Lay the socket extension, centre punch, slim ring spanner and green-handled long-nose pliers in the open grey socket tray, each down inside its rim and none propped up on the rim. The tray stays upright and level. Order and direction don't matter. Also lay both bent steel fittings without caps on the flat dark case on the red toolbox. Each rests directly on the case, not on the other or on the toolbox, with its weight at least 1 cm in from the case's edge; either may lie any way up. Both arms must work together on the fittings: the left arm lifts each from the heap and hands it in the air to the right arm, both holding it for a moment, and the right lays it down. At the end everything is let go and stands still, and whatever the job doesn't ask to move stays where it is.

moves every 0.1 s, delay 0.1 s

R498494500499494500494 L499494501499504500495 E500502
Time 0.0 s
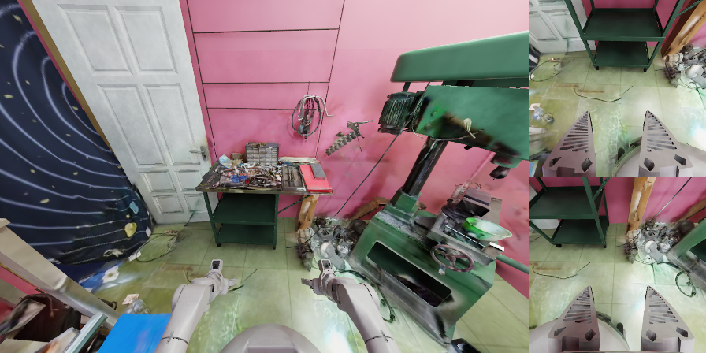C531 R563720347498586551600504498119e552614230 L445721347499586550600501500119e435614230 E500530

R496488500498489500494 L499488501497509500494
R498485502498487499500 L498485504497511500500
R499485502497487499494 L496484504497510501494
R498485502497486499494 L496484504497511501494
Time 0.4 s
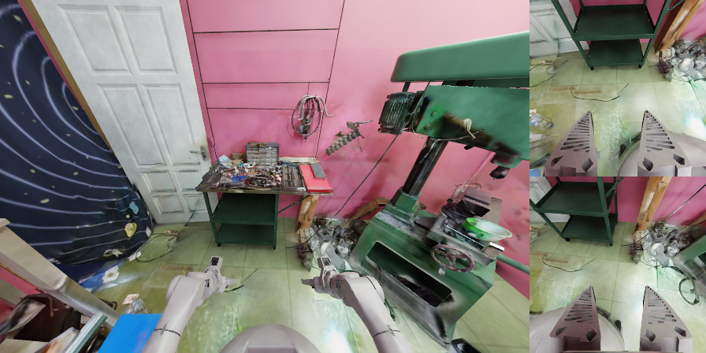C531 R561717346491588547599504512111e559615231 L445717346504588547599501489112e429613233 E500530

R499485502498487499500 L498485504498510501500
R499485502498487499494 L496484504498510501494
R498485501497486498493 L498484503497511501494
R499485503498487498500 L495484504497511501500
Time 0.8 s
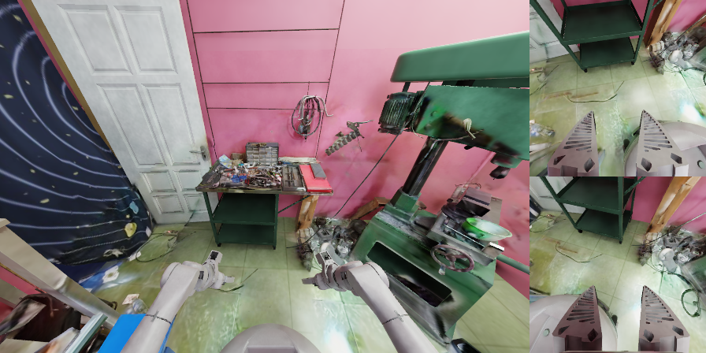C531 R560711346483589541595504531101e570615234 L445711347510590542597501475102e420610238 E500530

R500484503498487498494 L495484505497510501495
R499484502498486498494 L495484504497510502494
R500484503498487498500 L497484504498510502500
R500484503498487498494 L496484505498511502494
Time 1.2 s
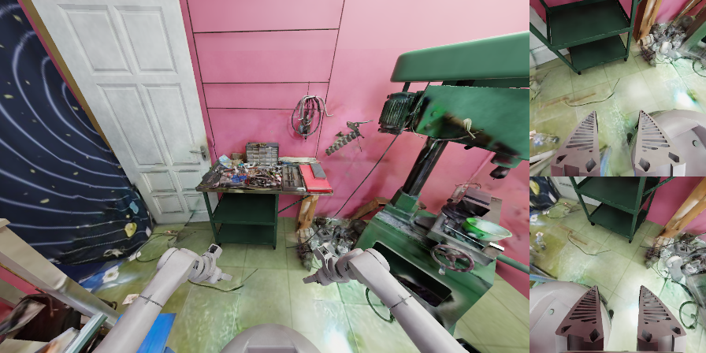C531 R558706347477591534588504548093e581612240 L444706348515592536592501461094e410605246 E500530

R499484503498486498494 L496484504497511502494
R500484504498487498500 L494484505498510502500
R501483505499487497494 L495483505498510502494
R499482505499487497494 L496483504498511502494
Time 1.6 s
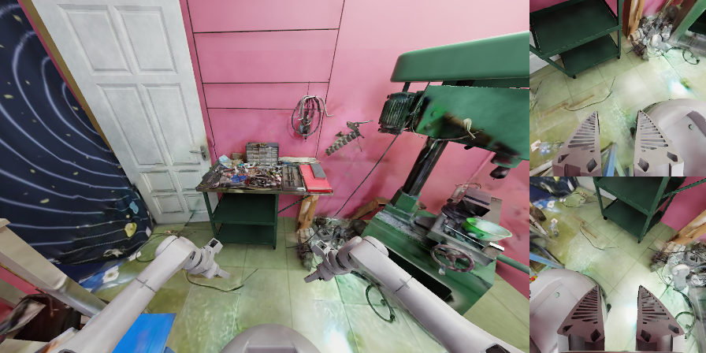C531 R556701346474593526577504563085e591608247 L443701349518594530585500448086e403598254 E500530

R499483506499487498500 L495483505498510502500
R500483507500487498494 L495483506498510502495
R501483506500487497493 L496483506498511502494
R500483505500487497500 L494483506499510502500
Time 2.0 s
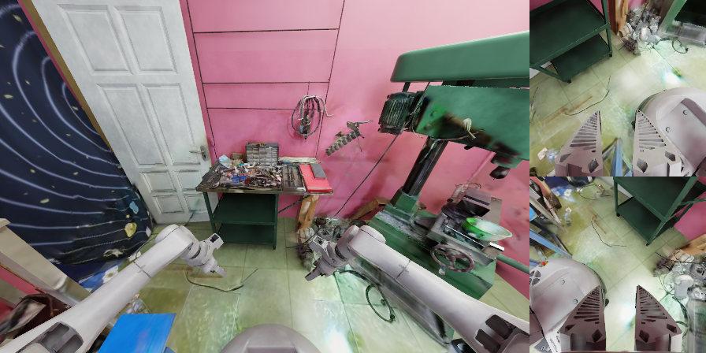C531 R555696346472594519564504576075e599603255 L442695349520595523576500436076e397590262 E500530

R499482507500487497494 L494484506499510503494
R499482507500486497494 L496484505498510503494
R499481508500487497500 L496482508499510502500
R500481508500487497494 L493481509500510503494
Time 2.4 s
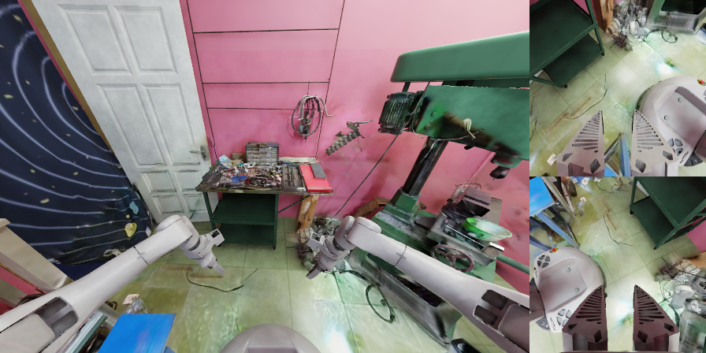C531 R553691346473596511549504587066e604597262 L442690349520597517566499425068e393582269 E500530

R498481507500487497494 L493483507499510503494
R498482507501487497500 L495483507499510503500
R498482507501487497494 L494482508500510503494
R497482506501486497494 L494482507500510503494
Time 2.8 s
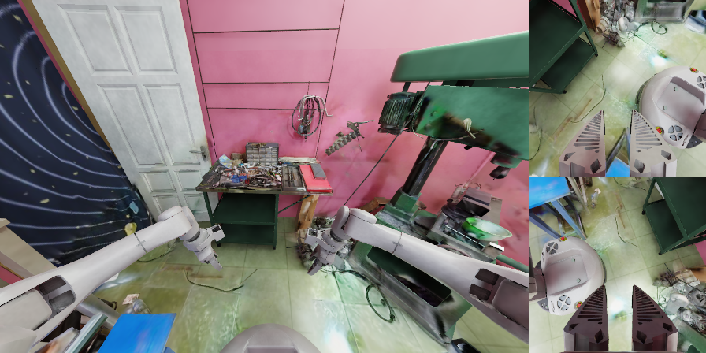C531 R552685347475597505532503595058e607592269 L441685350519598512555499416060e391574275 E500530

R497482506501487497500e508480520 L496482507499510503500
R497483506501487497494e508478520 L497482507499510503495e497477516
R499479511502487497493 L495481509500511503494
R498480509502487497500 L494480509501510503500
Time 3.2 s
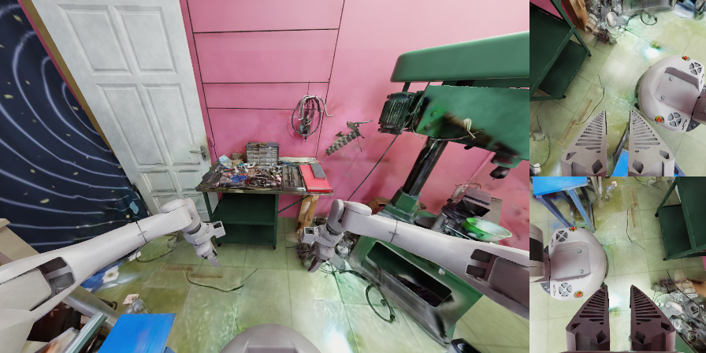C531 R551680347479598500514503599048e609585275 L440679351516598506542499409050e390567281 E500530

R497482505501487497494 L495481508500510503494
R496483503501486497494e504479518 L498483505499511503494
R495483504501487497500e504477519 L497483508500510503500
R497478512503487497500 L496483507501510503500e499476511
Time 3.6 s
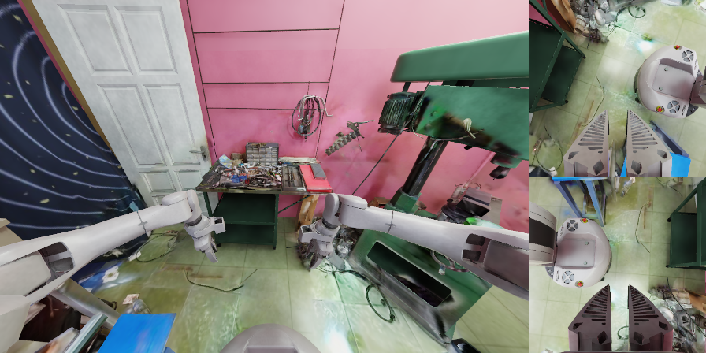C531 R549675346483599496495503600039e610580281 L439673353513599503528499404042e390561285 E500530

R496479509502486497500 L496483505500510503500e499473511
R495483504501487497500 L496478511501510503500
R495484503502487497500e502479514 L497479510501510503500
R495484502502486497500e503475515 L497483506501510503500
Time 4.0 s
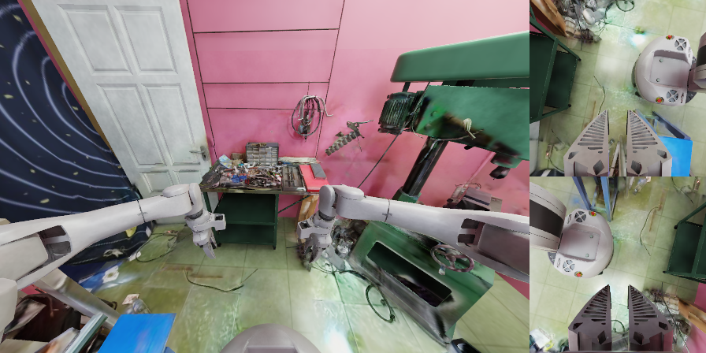C531 R548669347489599495478503597039e610574286 L437668354509600500514499401042e390553289 E500530

R495478510503487498500 L497484505501510503500e500479507
R495480509503487498500 L498484503500511503500e501477508
R496484503502486497500 L498477511502511503500
R495485501502486497500e500479511 L498480509502510503500
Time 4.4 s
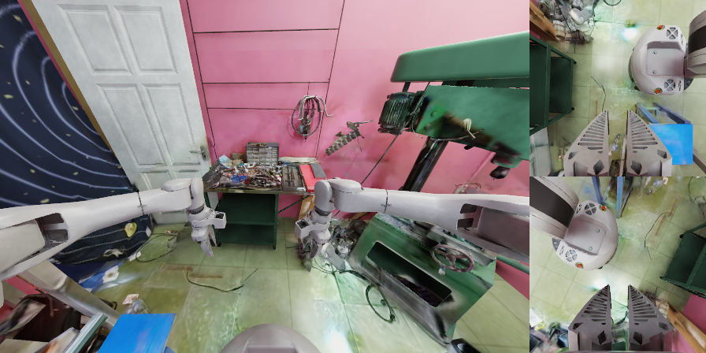C531 R547663349493600496460501592039e611567291 L436663355505600499500499400042e390547291 E500530

R495484502502486497500e501475512 L499484504501510502500
R494478509504486498500 L498485503500511503500e501479505
R494481507503487498500 L497486502500511503500e502477506
R496485501502486498500 L499477511503510502500
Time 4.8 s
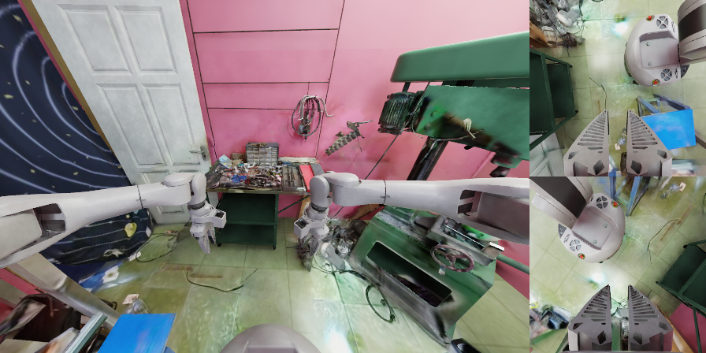C531 R545657349498600497444501583039e611560295 L435658355500600498485498401042e391542293 E500530

R495485501503485498500e500476509 L499479508502511503500
R496485501503487497500e500472509 L498484503501510503500
R494478509504487498500 L499484504502510503500
R493480506504486498500 L498483504502511503500
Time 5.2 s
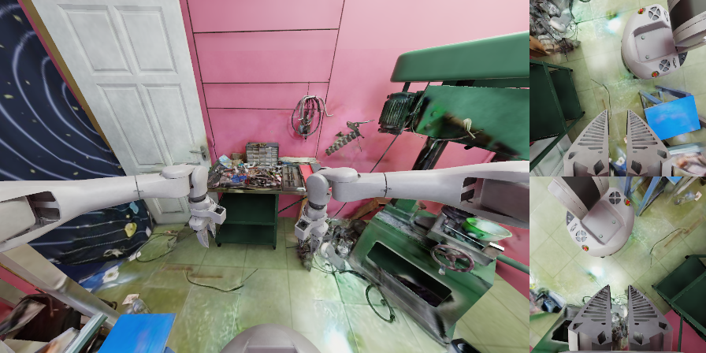C531 R544652349502600500430501571039e611553297 L435651357497600500471499404042e391536294 E500530

R496485501503486498500 L498482505502511503500
R496486500503486498500e500475505 L498481507502511503500
R497485501503486498500e500471506 L498482506502511503500
R494479508504487499500 L499482506502510502500
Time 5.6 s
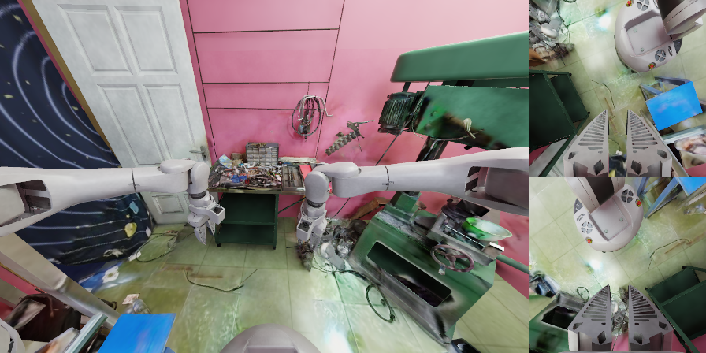C531 R542648349504600503417502556039e611547299 L434646358492600502457499410042e391530294 E500530

R494481505504487499500 L500482505502511502500
R496484502504486498500 L498482504503511503500
R497486500503486498500e499474502 L498483505503510503500
R498486501503486499500e499469502 L498483504502510503500
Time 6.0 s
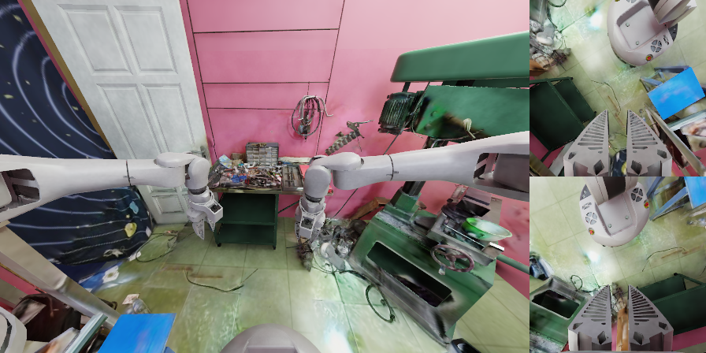C531 R540641350505599509408501540039e611540300 L434640359490599506445499417042e391524294 E500530

R493479506505486499500 L498483504502511503500
R494481505504487499500 L499482505503511502500
R495485502503486499500 L498483504503511502500
R496485502503486500500e501475497 L497485502502511502500e500482494
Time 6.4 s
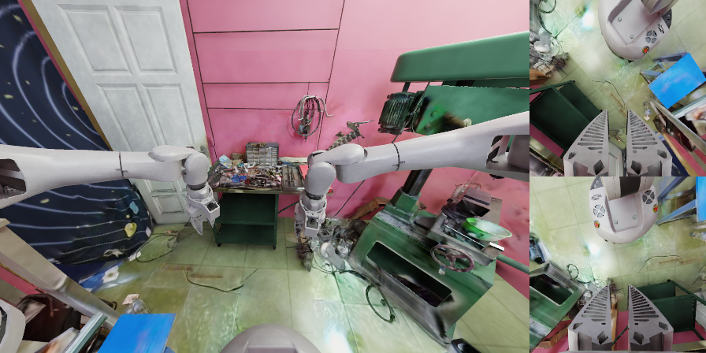C531 R538635351504599514403501523039e611532300 L433634361488599511433500426042e391519292 E500530

R496485501503487500500e500472497 L498485503502510502500e501480495
R495479505505486500500 L501479508504511502500
R495482503505486500500 L501480506504511502500
R496485500503487500500 L499485502503510502500
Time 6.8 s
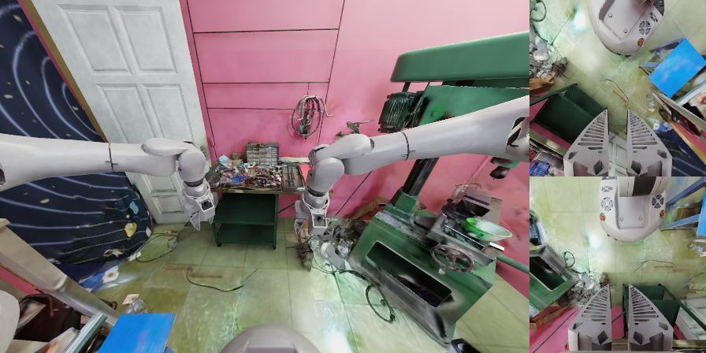C531 R537630351502598519400501504039e611524299 L433629362487598516423500436042e390513290 E500530

R496486500503487500500e501482495 L497486501502510502500e499484491
R496485502504486500500e502481494 L497485501502511502500e500481490
R495482503504486500500 L500478508504511501500
R497490501502492500500 L501487505503506501500
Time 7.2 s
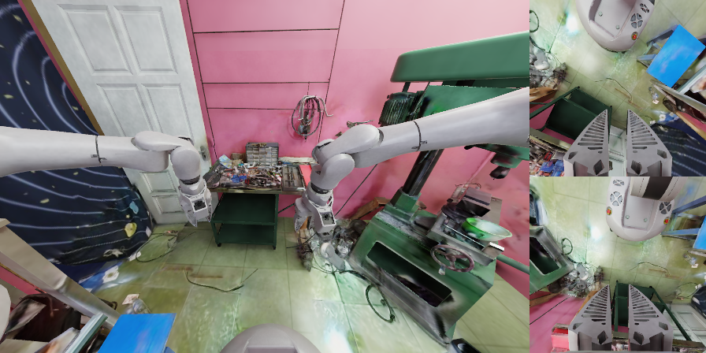C531 R535624351498597524401501485039e612519297 L432624363487597520414499448042e389509287 E500530

R500496500 L500496500
hold
hold
hold
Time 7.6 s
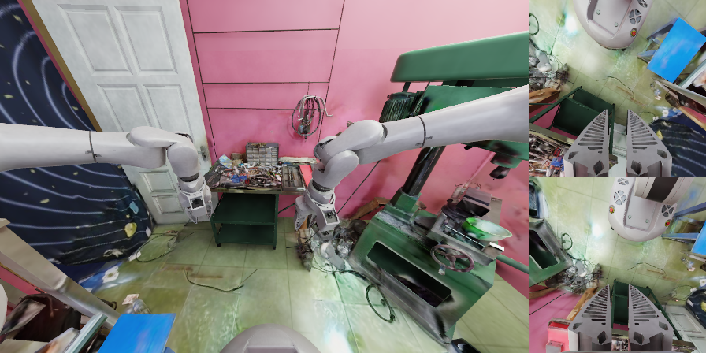C531 R535623351497597524402501481039e613518296 L432622363487597522413499451042e389508286 E500530

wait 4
B505499500
B510498500
B515498500
B519497500
B521497500
B522496500
B522496500
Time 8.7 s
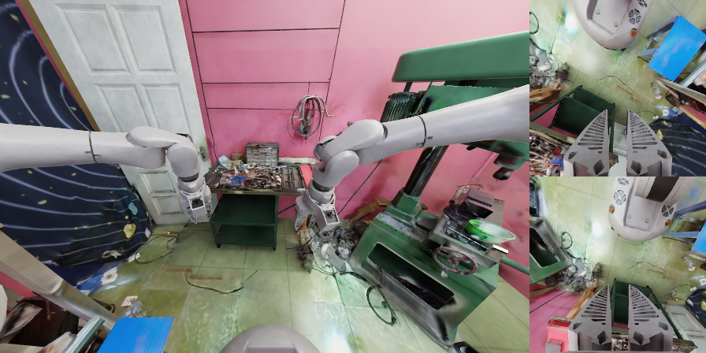C530 R536619352496597524402501480039e614515296 L433618363487597522413499451042e390505285 E500530

B522495500
B522495500
B522495500
B522495500
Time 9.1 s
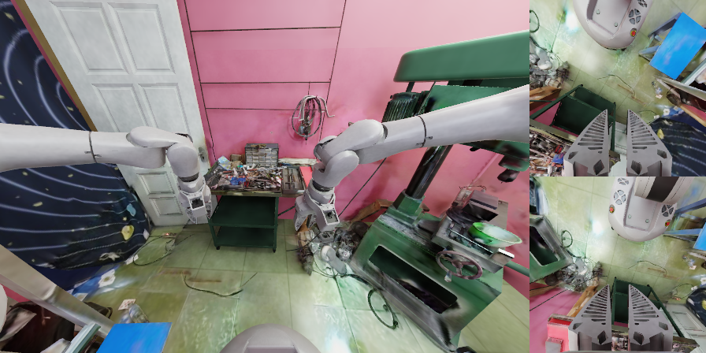C530 R536619354496597524402501480039e615515299 L433618365487597522413499450042e391505287 E500530

B522496500
B522496500
B522496500
B522495500
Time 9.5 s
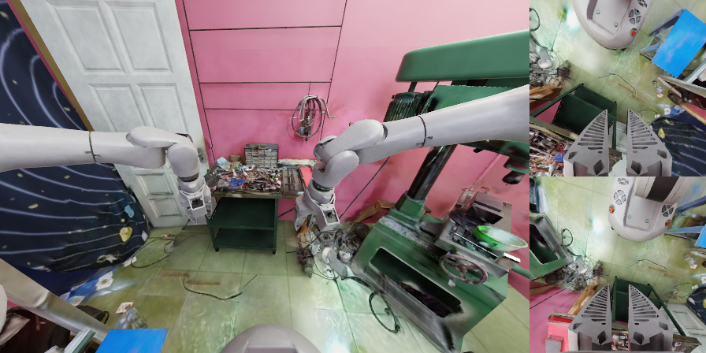C530 R536616352496597524402501480039e614512297 L433615364487597522413499451042e390502286 E500530

B522495500
B523495500
B523495500
B523496500
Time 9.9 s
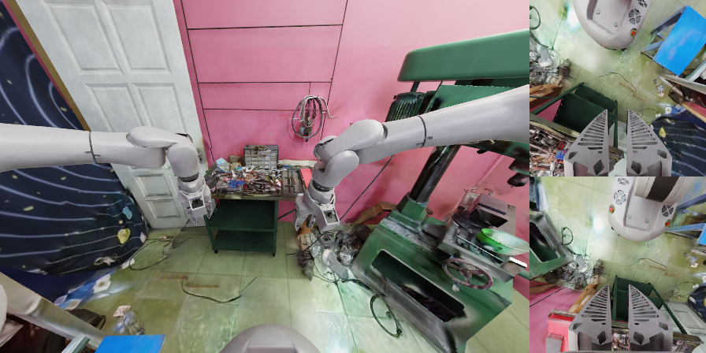C530 R537620354496597524402501480039e616515299 L434619365487597522413499450042e392505287 E500530

B522496500
B522496500
B522495500
B522495500
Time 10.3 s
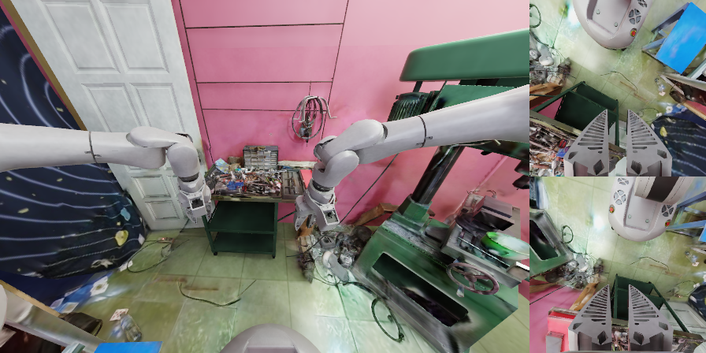C530 R536615352496597524402501480039e615511298 L434614363487597522413499450042e391501285 E500530

B522495500
B522495500
B522496500
B522496500
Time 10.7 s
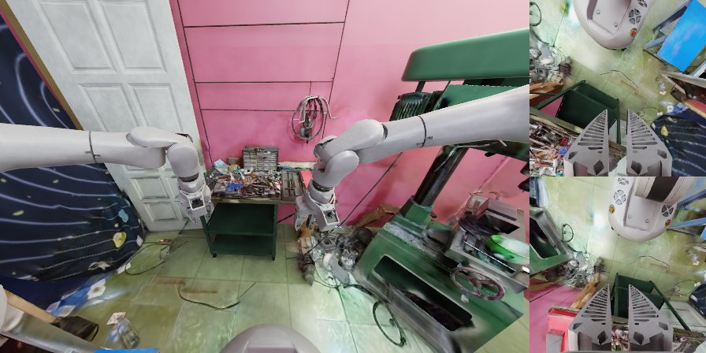C530 R535617354497597525402501482039e613513297 L433616367487597522412499452042e389503289 E500530

B522496500
B522495500
B522495500
B522495500
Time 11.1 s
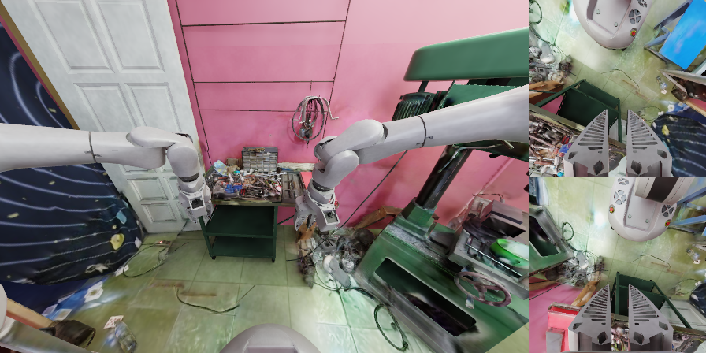C530 R537620352496597524402501480039e616516297 L435619363487597522413499451042e392506285 E500530

B522495500
B522496500
B522496500
B522496500
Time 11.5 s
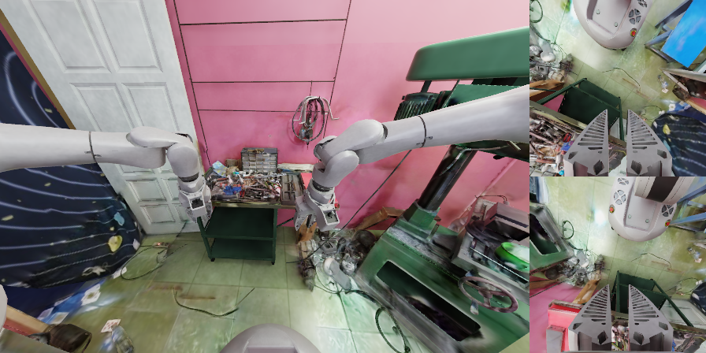C532 R538620350496597524402501480039e617516296 L435619361487597522413499450042e393506283 E500530

B522495500
B522495500
B522495500
B522495500
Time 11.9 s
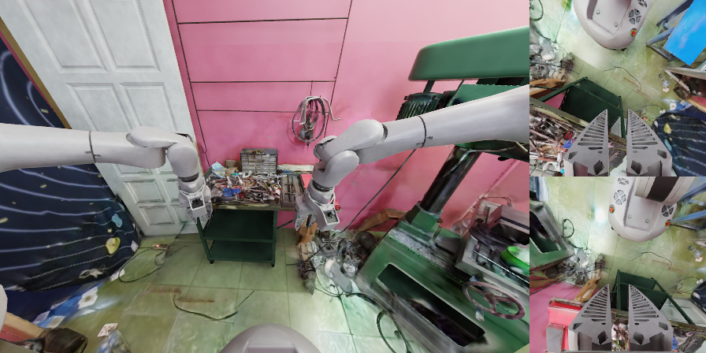C530 R533615358497597524402501481039e612511303 L431614370487597522413499451042e388501292 E500530

B522496500
B522496500
B522496500
B522495500
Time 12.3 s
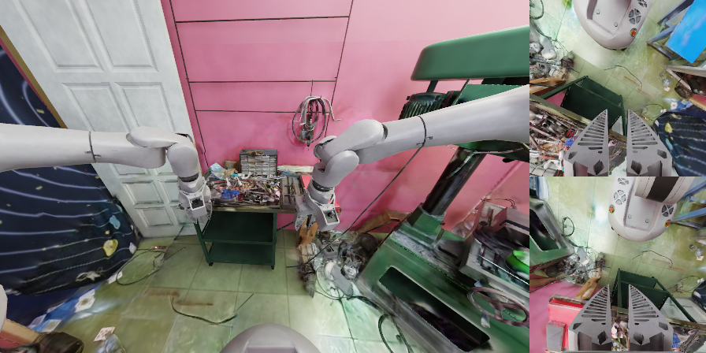C530 R537616356496597524402501478039e617511303 L434615366486597522414499449042e393501287 E500530

B523495500
B523495500
B523495500
B522496500
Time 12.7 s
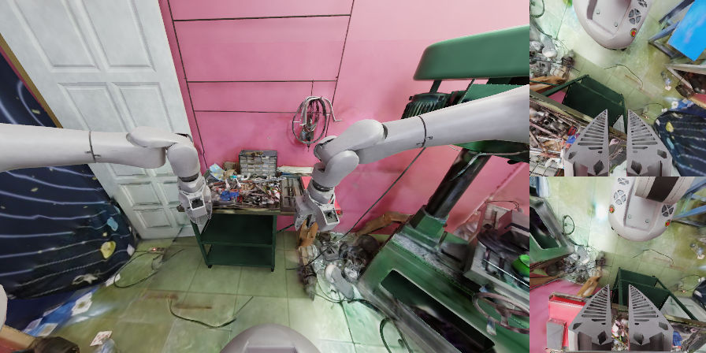C530 R536620353496597524402501480039e615516298 L434619364487597522413499451042e391506286 E500530

B522496500
B522496500
B522495500
B522495500
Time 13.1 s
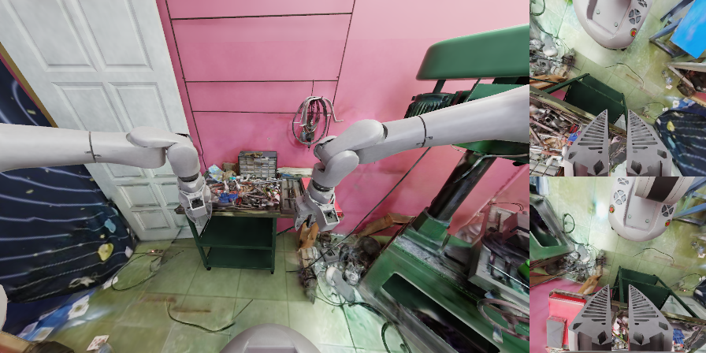C530 R538621352496597524402501479039e617516298 L435620363486597522413499450042e393506284 E500530

B522495500
B522495500
B522496500
B522496500
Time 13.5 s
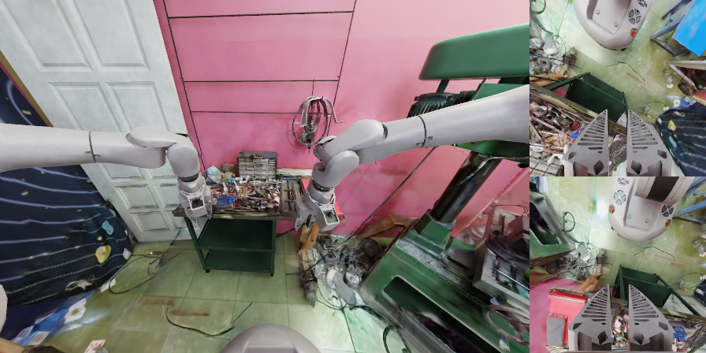C530 R536617354496597524402501479039e615512299 L433616364486597522413499450042e391502286 E500530

B522496500
B522495500
B522495500
B522495500
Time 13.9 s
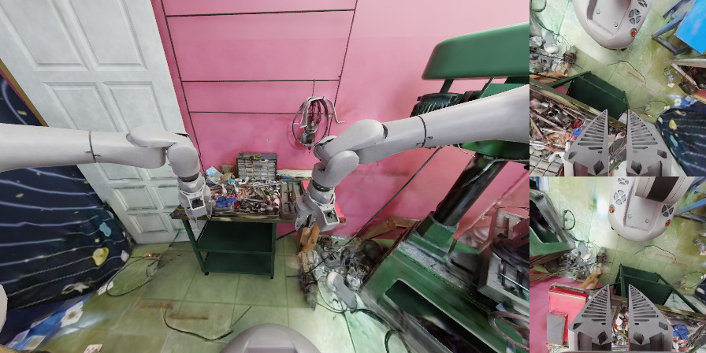C530 R535617353497597525402501481039e613512297 L432616365487597522413499451042e389502287 E500530

B522495500
B522496500
B522496500
B522496500
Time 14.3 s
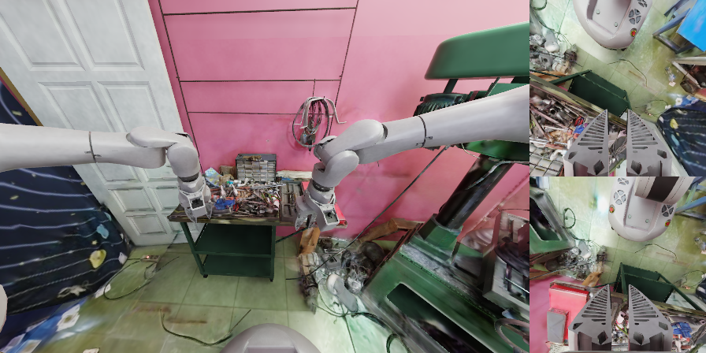C530 R535618352497597525402501481039e613514295 L433617364487597522412499452042e389504287 E500530

B522495500
B522495500
B522495500
B522495500
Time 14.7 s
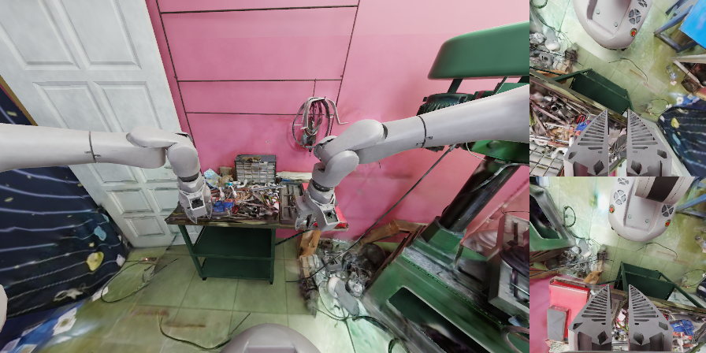C530 R536619354497597525402501481039e614514299 L433618367487597522413499451042e390504289 E500530

B522496500
B522496500
B523496500
B523495500
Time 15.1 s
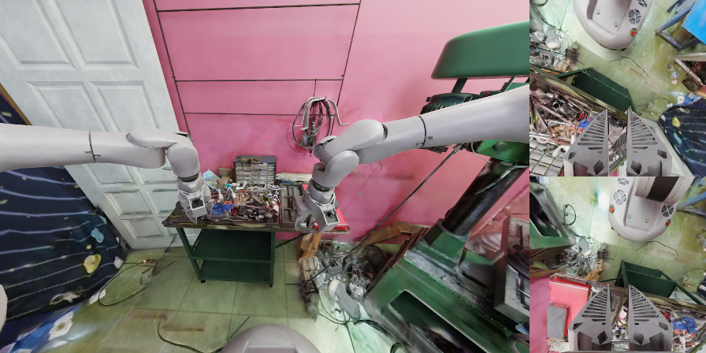C530 R530619352496597524402501480039e609514297 L428618364487597522413499451042e385504285 E500530

B523495500
B522495500
B522495500
B522496500
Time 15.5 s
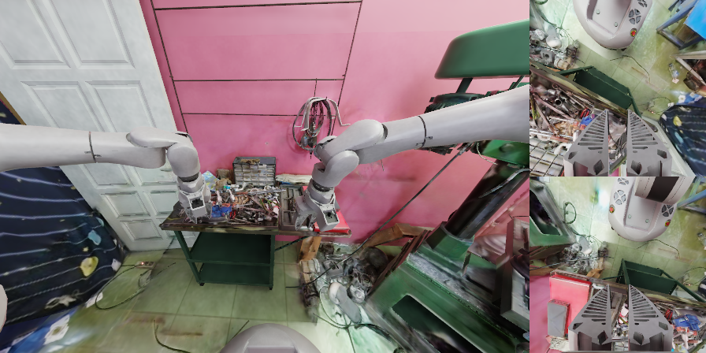C530 R539617353497597525402501481039e617512298 L437616366487597522413499451042e393502288 E500530

B522496500
B522496500
B522495500
B522495500
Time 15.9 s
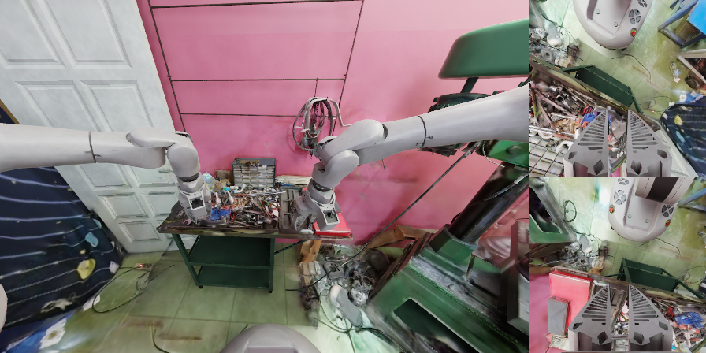C530 R539619356496597524402501479039e618515303 L436618367486597522414499449042e394505288 E500530

B522495500
B522495500
B522496500
B522496500
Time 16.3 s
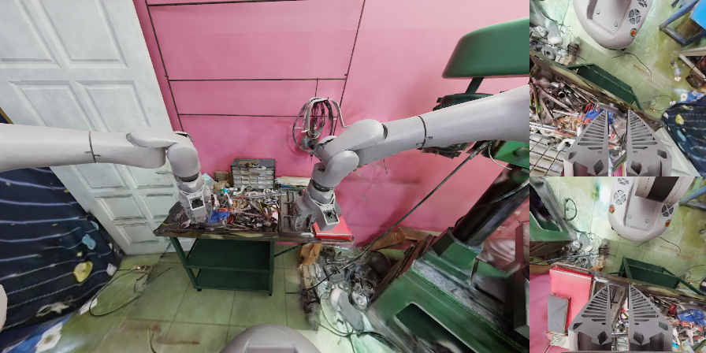C531 R538620352496597524402501480039e617516297 L436619363486597522413499450042e394506284 E500530

B522496500
B522495500
B522495500
B522495500
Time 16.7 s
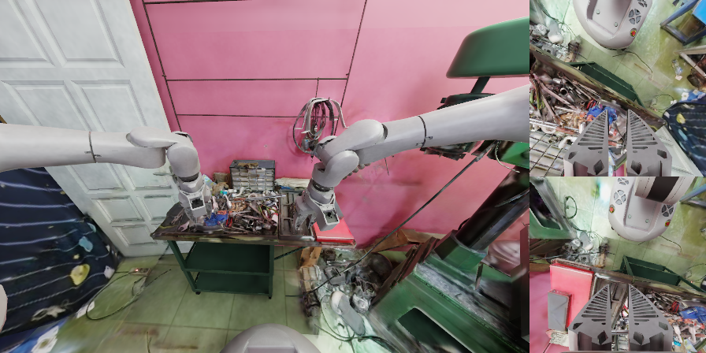C531 R536620351497597525402501481039e615516295 L434619364487597522413499451042e390506286 E500530

B522495500
B522496500
B522496500
B522496500
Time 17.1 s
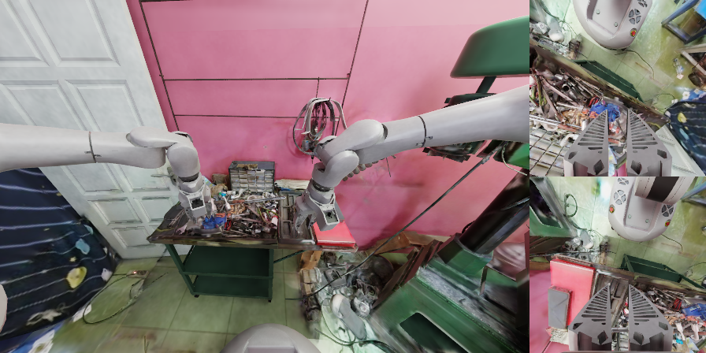C530 R536620353496597525402501481039e614516297 L434619365487597522413499451042e391506287 E500530

B522495500
B522495500
B522495500
B522495500
